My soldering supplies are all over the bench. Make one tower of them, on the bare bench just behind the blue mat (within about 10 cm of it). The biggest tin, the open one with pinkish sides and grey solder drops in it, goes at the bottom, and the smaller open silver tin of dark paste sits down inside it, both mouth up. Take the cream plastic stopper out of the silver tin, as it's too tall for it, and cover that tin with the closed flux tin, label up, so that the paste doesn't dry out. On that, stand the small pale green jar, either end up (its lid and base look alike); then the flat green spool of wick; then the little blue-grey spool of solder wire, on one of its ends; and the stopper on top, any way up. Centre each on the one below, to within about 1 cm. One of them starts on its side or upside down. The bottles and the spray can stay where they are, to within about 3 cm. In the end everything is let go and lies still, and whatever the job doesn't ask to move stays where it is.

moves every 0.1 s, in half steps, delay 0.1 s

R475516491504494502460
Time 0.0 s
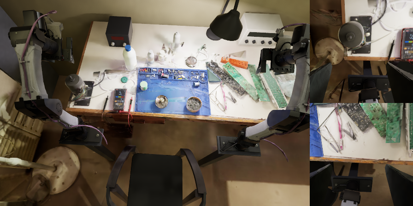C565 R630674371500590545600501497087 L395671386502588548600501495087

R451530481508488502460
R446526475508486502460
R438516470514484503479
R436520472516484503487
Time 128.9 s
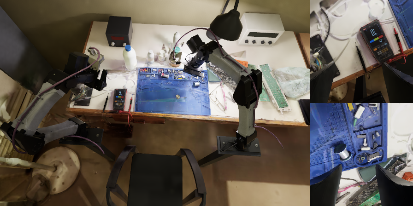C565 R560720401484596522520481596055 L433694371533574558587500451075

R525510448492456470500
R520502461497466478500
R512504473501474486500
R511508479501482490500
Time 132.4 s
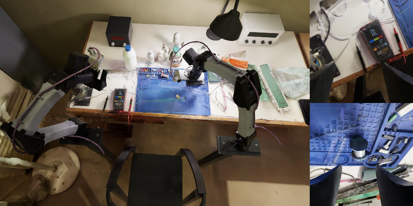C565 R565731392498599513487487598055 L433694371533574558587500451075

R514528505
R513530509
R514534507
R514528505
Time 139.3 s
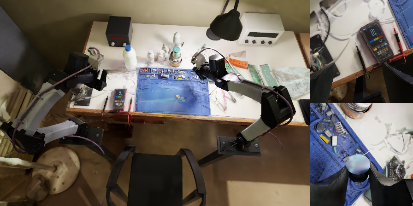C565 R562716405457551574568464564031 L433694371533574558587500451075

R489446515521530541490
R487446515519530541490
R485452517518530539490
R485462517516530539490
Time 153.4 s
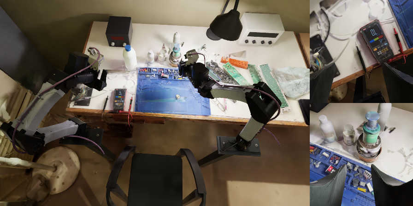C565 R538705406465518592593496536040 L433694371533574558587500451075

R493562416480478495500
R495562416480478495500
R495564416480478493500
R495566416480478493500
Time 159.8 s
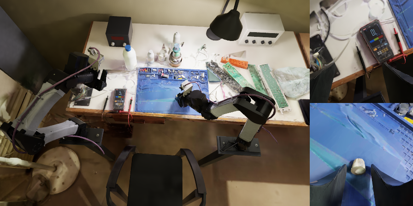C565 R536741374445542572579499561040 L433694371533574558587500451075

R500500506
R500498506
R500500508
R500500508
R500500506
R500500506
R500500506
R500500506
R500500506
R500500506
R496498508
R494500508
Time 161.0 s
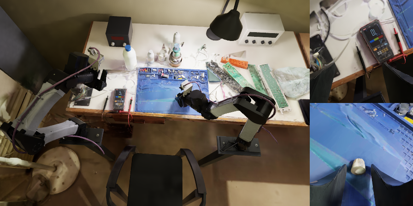C565 R536741374445543572579499561040 L433694371533574558587500451075

R494500508500500502472
R498502506500500500472
R500506504498500500484
R500506506498502500491
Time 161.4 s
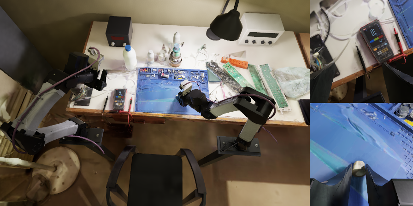C565 R535740375444542572579500561022 L433694371533574558587500451075

R500504506498502500491
R500504506500502500491
R502472506
R502438504
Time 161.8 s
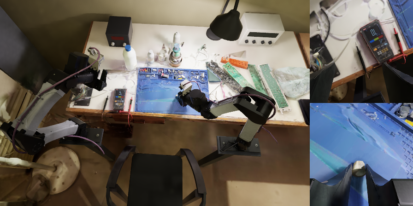C565 R535740375445543571579500561022 L433694371533574558587500451075

R503394510
R495360520506504508490
R499360548507512510490
R506374570506520508490
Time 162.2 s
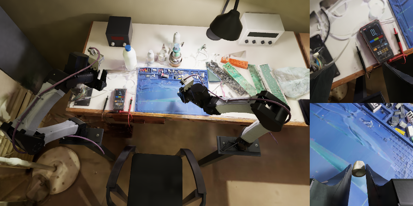C565 R536726375446546571579499561022 L433694371533574558587500451075

R518402591504528506490
R526416603504532504490
R531424612504538504490
R531440616502540500490
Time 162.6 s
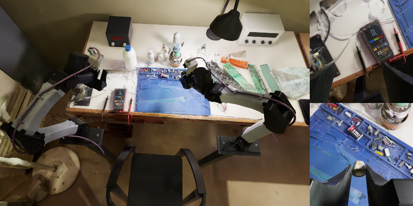C565 R537707388454543578586500551022 L433694371533574558587500451075

R533452616500540498490
R533452616500540498490
R529458610500538498490
R520468597502532500490
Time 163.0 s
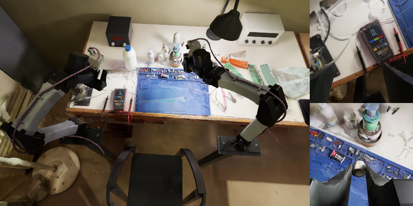C565 R541696406469543585594500534022 L433694371533574558587500451075

R515484581500526498490
R514498561498522496490
R507506554500518498490
R503512548500514498490
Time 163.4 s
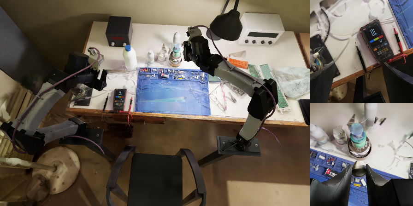C565 R542690417478542588597501524022 L433694371533574558587500451075

R501518546498512496490
R502522540498510496490
R502522536500510496490
R504522532498510496490
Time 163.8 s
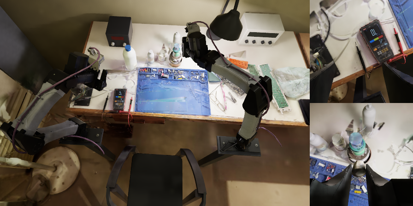C565 R541689422480542589598501522022 L433694371533574558587500451075

R504520534498510496490
R504520534498508496490
R506522532498508496490
R508524526498508496490
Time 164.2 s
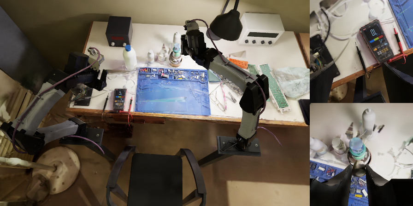C565 R540689425481542589598501520022 L433694371533574558587500451075

R507526520498508496490
R507526516498506496490
R507524516498506496490
R507524516498506496490
R507524516498506496490
R507524516498506496490
R507524516498506496490
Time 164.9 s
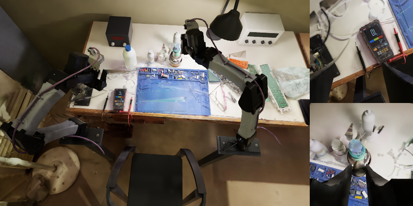C565 R540689427482542589598501520022 L433694371533574558587500451075

R509522511498506496490
R506512508
R504502504
hold
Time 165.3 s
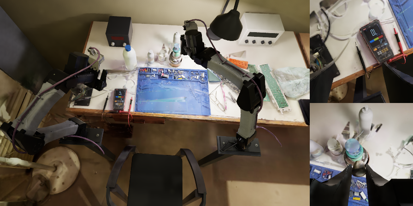C565 R541692428484543589598499518022 L433694371533574558587500451075

hold
hold
R493508518
R484514535502500502490
R479526545
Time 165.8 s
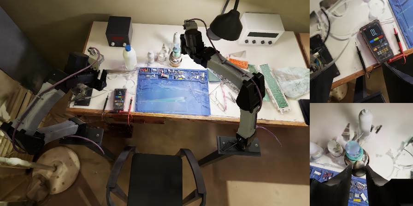C565 R540692430485542589599500517022 L433694371533574558587500451075

R477530547502500500490
R482518533
R482510527
R484502527504498504490
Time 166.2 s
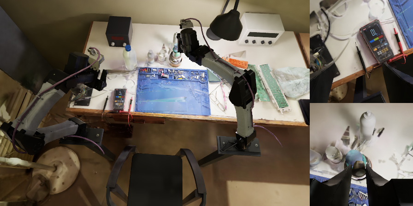C565 R537697436486543589599499516022 L433694371533574558587500451075

R484502529504498504490
R487510523
R489514515
R490516507500496500490
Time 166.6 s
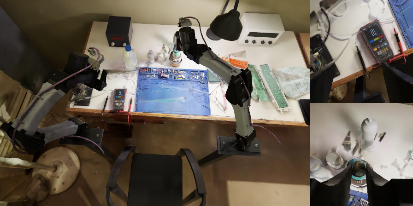C565 R536698440486541590599500515022 L433694371533574558587500451075

R490514505
R492512504
R492518502498496498490
R492526502496496496490
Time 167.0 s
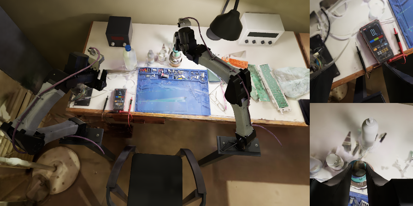C565 R535699441486541590599501515022 L433694371533574558587500451075

R492524500496496496490
R494516500
R496514498
R494514498
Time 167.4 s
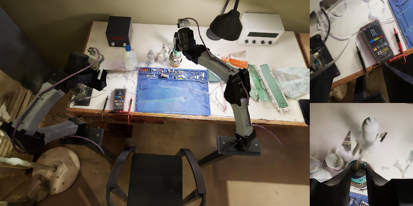C565 R535700441486541590599500515022 L433694371533574558587500451075

R496514498
R496514498
R496514498
R496514498
R496514498
R496514498
R496514498
R496514498
R496514498
R496514498
R496504498498496498540
R496494498498498498540
R498490498500498500529
R498476502
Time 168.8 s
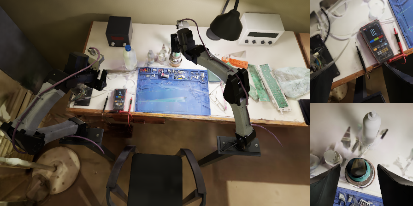C565 R535703441486545588599498517061 L433694371533574558587500451075

R498474502504500504500
R498472502504500504500
R498472502504500504500
R498478500
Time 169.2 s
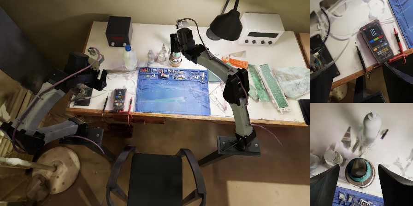C565 R534702441485545588599498517063 L433694371533574558587500451075

R500482500
R500482500
R500482500
R500482500
R500482500
R500482500
R500484500
R500484500
R500484500
R500484500
R501458478
R499432456
R506426430506500506524
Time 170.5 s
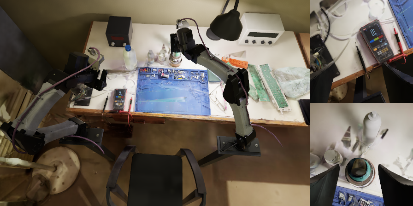C565 R535703440486546588598498517063 L433694371533574558587500451075

R509414411515500509524
R508424407515500509514
R510456405512502505500
R515486409510504503500
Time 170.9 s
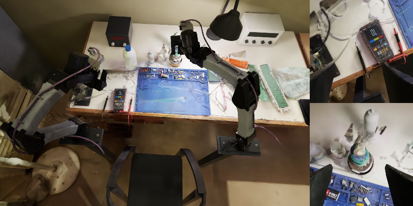C565 R536694429483542589598499519087 L433694371533574558587500451075

R519504415506504502500
R516500431506504502500
R515490443506504504500
R513486449508506506500
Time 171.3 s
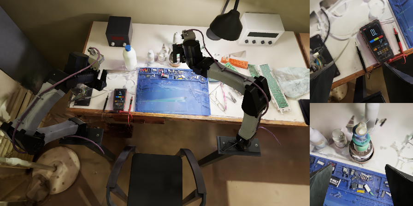C565 R538696419483540590598498520087 L433694371533574558587500451075

R511486451508504506500
R509486455506504504500
R510488459504504504500
R510486463506504504500
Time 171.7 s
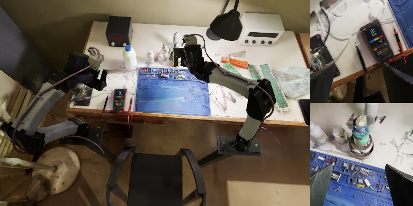C565 R539696414483538591598498520087 L433694371533574558587500451075

R510488465506504506500
R510488465506504504500
R508488465504504504500
R506488470504504504500
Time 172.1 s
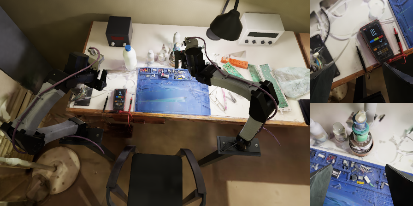C565 R540696411483537591598498519087 L433694371533574558587500451075

R505486476504504504500
R507486480504504504500
R505486482504502504500
R505486482504502504500
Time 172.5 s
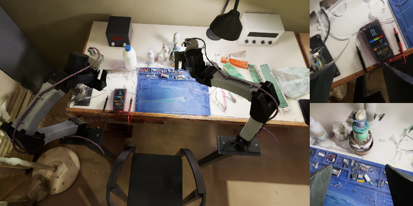C565 R540696410483537592598498519087 L433694371533574558587500451075

R505486482504502504500
R505486482504502506500
R505486482504502504500
R505488482
R505486482
R505486482
R505486482
R505486482
R505486482
R505486482
R505486482
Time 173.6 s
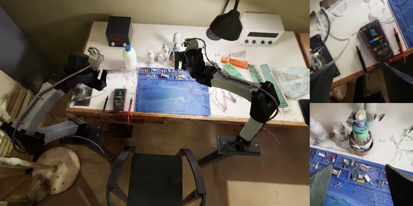C565 R540696409483536592598498519087 L433694371533574558587500451075

R503486486
R502492492
R502502496
R502506498
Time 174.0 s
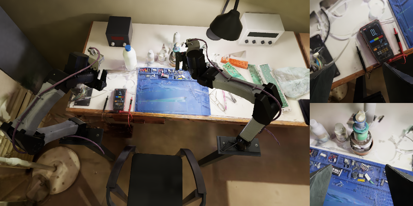C565 R541694407483534592598499518087 L433694371533574558587500451075

R500504500
hold
hold
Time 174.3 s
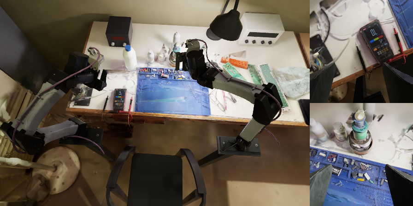C565 R541695407484534592598499518087 L433694371533574558587500451075

done
